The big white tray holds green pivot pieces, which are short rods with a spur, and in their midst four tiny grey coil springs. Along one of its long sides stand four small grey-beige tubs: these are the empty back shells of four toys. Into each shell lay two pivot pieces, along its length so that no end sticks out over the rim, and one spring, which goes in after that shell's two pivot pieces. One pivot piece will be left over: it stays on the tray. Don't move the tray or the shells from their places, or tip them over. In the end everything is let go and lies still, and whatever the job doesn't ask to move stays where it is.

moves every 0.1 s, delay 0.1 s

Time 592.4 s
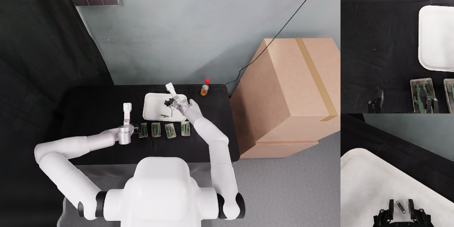C564 R501796419463570561585500552027e555712314 L443777365496581559600500506070e378691294

R501503500500500500494
R500501501500500500494
R500502500500500500488
R500503500500500500488
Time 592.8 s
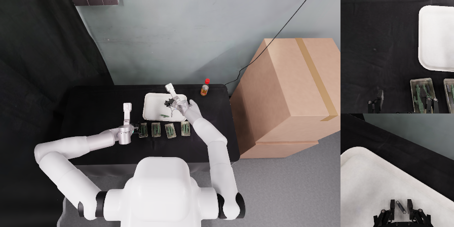C564 R501796419463570561585500552020e553712314 L443777365496581559600500506070e378691294

R501502500500500500489
R500501499500500500492
R500501499500500500494
R501500500500500500495
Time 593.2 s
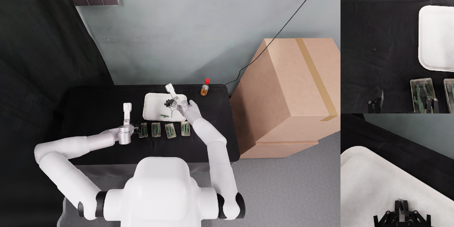C564 R501797418463570561585500552005e554712314 L443777365496581559600500506070e378691294

hold
hold
hold
R500500500500500500504
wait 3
R501489499500502500500
R501477499500503500500
R507467486501507501500
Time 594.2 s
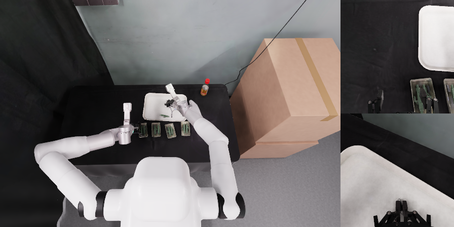C564 R502794418465571561587500550004e560711313 L443777365496581559600500506070e378691294

R513466472501512501500
R514480464501511502500
R510490465501509502500
R513500465500509501500
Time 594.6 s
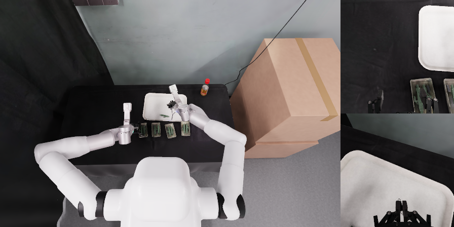C564 R509785406476569568594499534004e577707311 L443777365496581559600500506070e378691294

R507500476500505501500e519510489
R508501476500506501500e517511488
R513500471500509501500
R514502465500509502500
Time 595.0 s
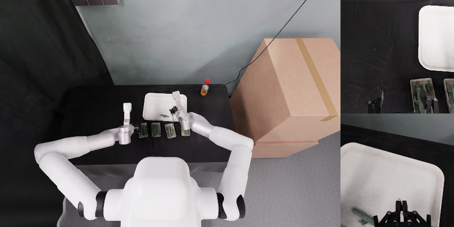C564 R514785395484568571597499523004e585710306 L443777365496581559600500506070e378691294

R509501477500506501500
R509502476500506501500
R513499472501509501500
R515502467500509501500
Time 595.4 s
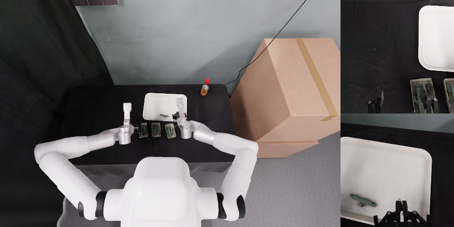C564 R519785385492567574599499511004e591712301 L443777365496581559600500506070e378691294

R509501477500505501500
R508504480500505500500
R509505481500506500500
R507507481499505501500e505510490
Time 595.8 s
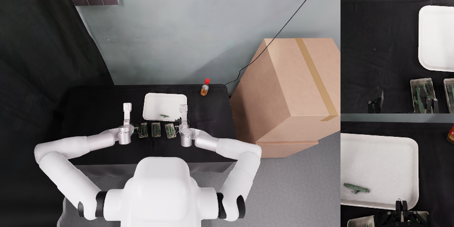C564 R523786376498567574600500502004e594714298 L443777365496581559600500506070e378691294

R506505486500504501500e504509491
R503503491
R502505494
R502507496
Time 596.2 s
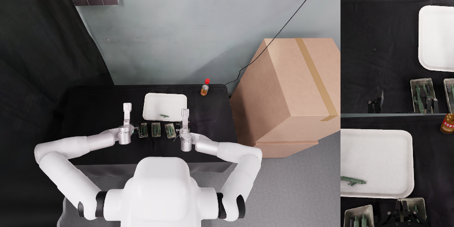C564 R525787372500567575600500499004e595716295 L443777365496581559600500506070e378691294

R502508495
R502507496500501500500
R502505497
R500506498
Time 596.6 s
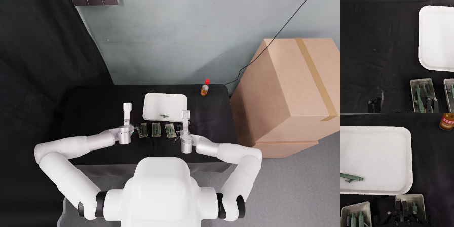C564 R526790370501567574600500498004e595717295 L443777365496581559600500506070e378691294

R500507500
R499506500
R499503500
hold
